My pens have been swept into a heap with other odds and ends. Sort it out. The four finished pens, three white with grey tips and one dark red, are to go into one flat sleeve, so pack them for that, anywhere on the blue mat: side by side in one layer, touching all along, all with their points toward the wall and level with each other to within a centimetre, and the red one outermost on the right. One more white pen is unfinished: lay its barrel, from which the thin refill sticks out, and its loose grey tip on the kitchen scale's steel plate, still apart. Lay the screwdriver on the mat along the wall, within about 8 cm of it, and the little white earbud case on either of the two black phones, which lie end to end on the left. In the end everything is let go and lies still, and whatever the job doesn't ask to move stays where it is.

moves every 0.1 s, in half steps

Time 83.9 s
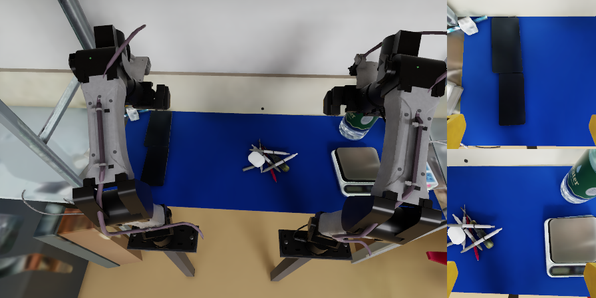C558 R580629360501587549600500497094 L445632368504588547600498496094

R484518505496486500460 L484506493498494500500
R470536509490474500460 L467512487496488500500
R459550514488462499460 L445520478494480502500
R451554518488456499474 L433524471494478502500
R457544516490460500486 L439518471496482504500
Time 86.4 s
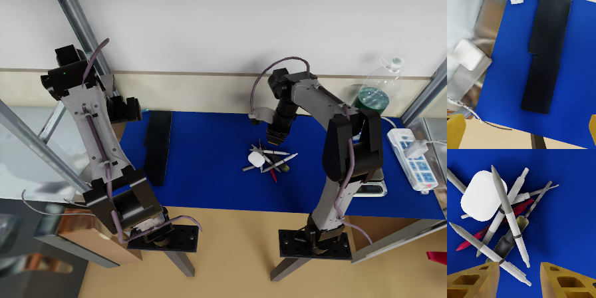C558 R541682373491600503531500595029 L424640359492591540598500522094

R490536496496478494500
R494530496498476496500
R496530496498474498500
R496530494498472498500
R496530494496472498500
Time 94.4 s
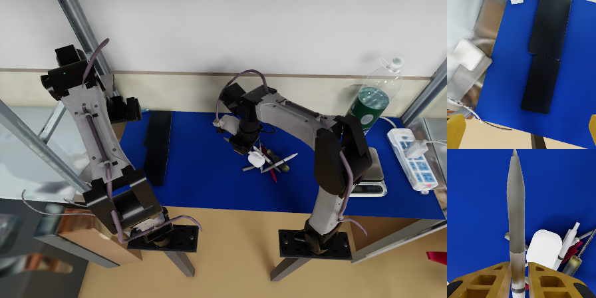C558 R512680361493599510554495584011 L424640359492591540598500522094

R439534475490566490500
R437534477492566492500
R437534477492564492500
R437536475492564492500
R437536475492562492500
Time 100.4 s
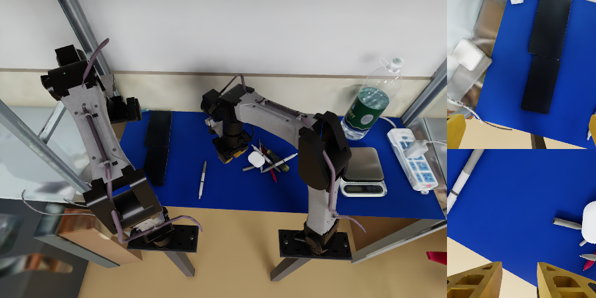C558 R505679352498600495580504560025 L424640359492591540598500522094

R556470502500438506500
R558472503502438504500
R558472503502438504500
R560472503502438504500
R560474503504438504500
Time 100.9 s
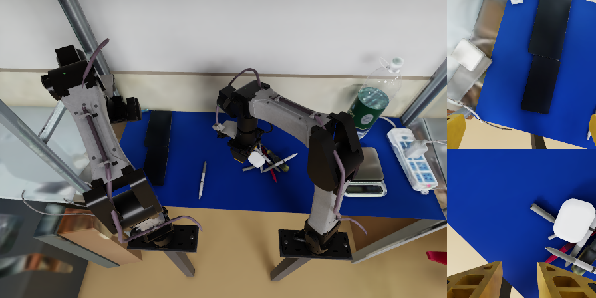C558 R516678353501600493555505583025 L424640359492591540598500522094

R560474503504438504500
R560474503504438502500
R562474503504438502500
R562476501504438502500
R562476501504438502500
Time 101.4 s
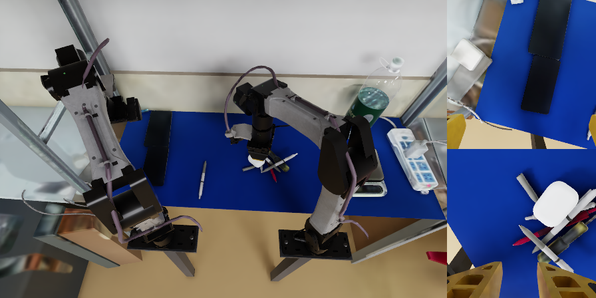C558 R528677354506600494524504597025 L424640359492591540598500522094

R560478501506438502500
R560480503506438502500
R558484503506438502500
R556488506506438504500
R550504504506438504500
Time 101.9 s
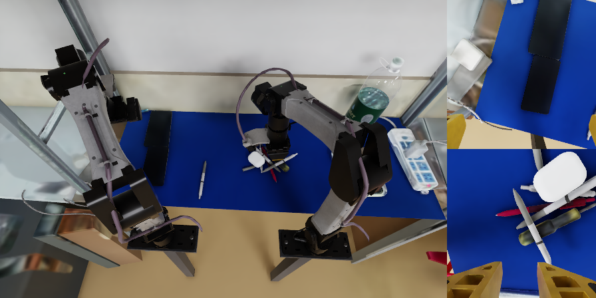C558 R540677355508600498490503599025 L424640359492591540598500522094

R544518504504438504500
R528530503502444502500
R514530505502452502500
R506526504502460504500
R506520504500470504500
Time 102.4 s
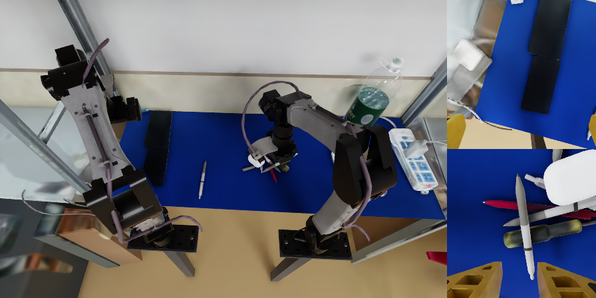C558 R544685356508600501462502592025 L424640359492591540598500522094

R506510502500480502500
R504508502500484502500
R502512502500488502500
R502514502498490502500
R504514502498490502500
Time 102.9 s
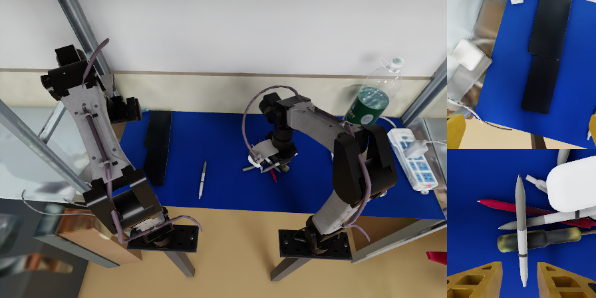C558 R544688357508600503455501589025 L424640359492591540598500522094

R504516502498490502500
R504516500498490502500
R504512500496494502500
R504506498496496502500
R504502500
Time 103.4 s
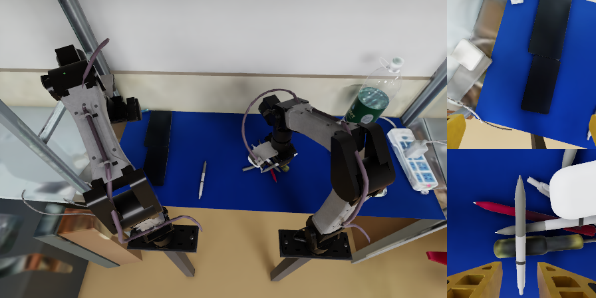C558 R544691357508600502452502588025 L424640359492591540598500522094

R504498500
R504498500
R504498500
hold
hold
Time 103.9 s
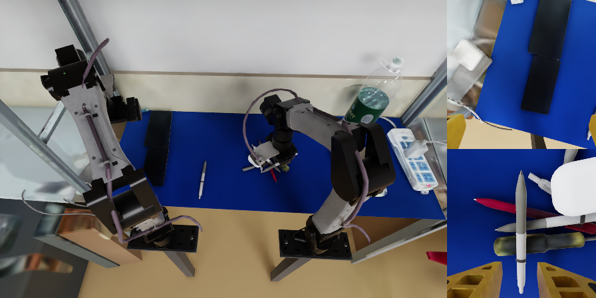C558 R545691357508600502451502587025 L424640359492591540598500522094

hold
hold
hold
hold
hold
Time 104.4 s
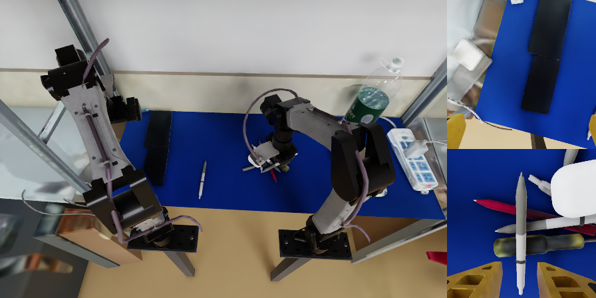C558 R545691357507600502451502587025 L424640359492591540598500522094

hold
hold
R502514502500502502511
R506528502500502504511
R508534498498502504505
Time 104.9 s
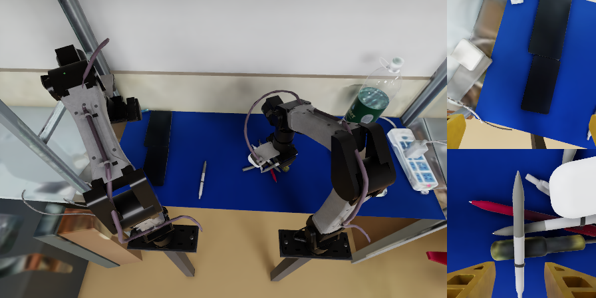C558 R546693358505600503452500588035 L424640359492591540598500522094

R506534496496500502494
R502530496496500500495
R500528496
R500524496
R500522498
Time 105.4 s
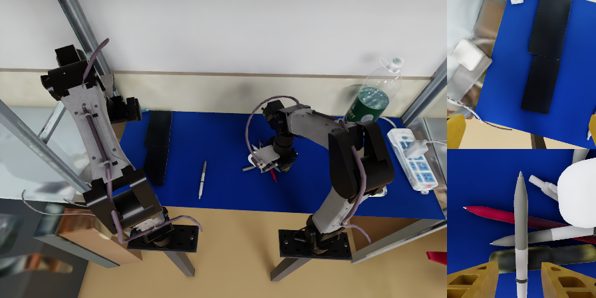C558 R546697358505600502452500588031 L424640359492591540598500522094

R500524498
R502526498
R502520496
R502514496
R500510498
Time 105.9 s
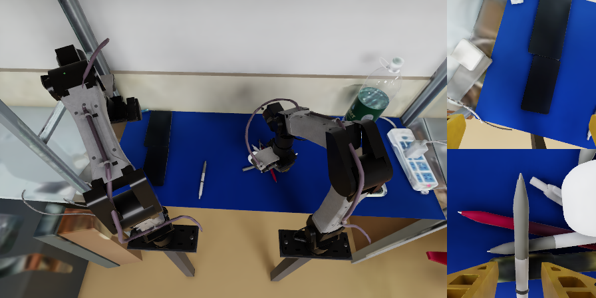C558 R546699357505600502452501588031 L424640359492591540598500522094

R500508498
R500508498
R500508498
R500506500
hold
hold
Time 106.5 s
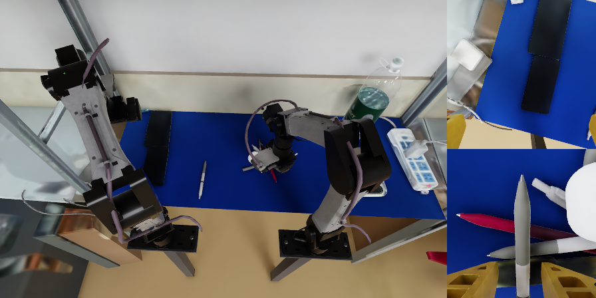C558 R546701357505600501452502588031 L424640359492591540598500522094

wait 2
R500500500500500500495
R500500500500500500495
R500500500500500500492
R500500500500500500492
R500500500500500500492
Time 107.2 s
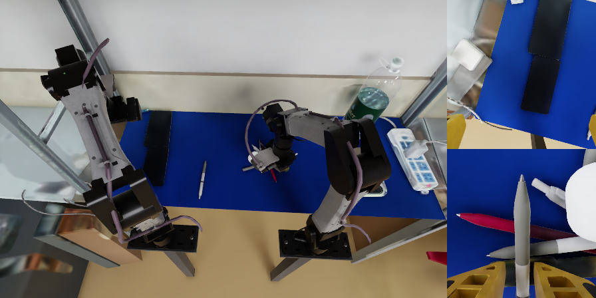C558 R546701357505600501452502588018 L424640359492591540598500522094

R500500500500500500492
R500500500500500500493
R500500500500500500494
R500500500500500500495
R500498500500500500495
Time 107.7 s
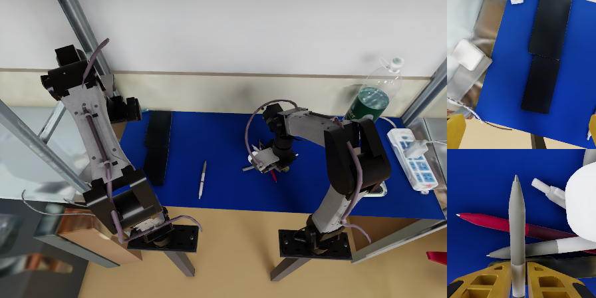C558 R546701357505600501452502588010 L424640359492591540598500522094

R500500500500500500495
R500500500500500500506
R498484504506500504500
R496468510512500505500
R495450514520500507500
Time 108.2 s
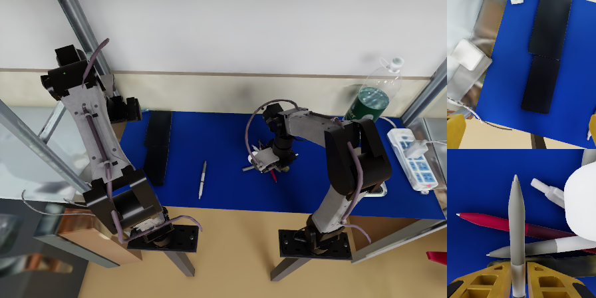C558 R546699358504600502452500588010 L424640359492591540598500522094

R495434518526500509500
R497448514522500507500
R498468508514500505500
R500484502506500502500
R500486502
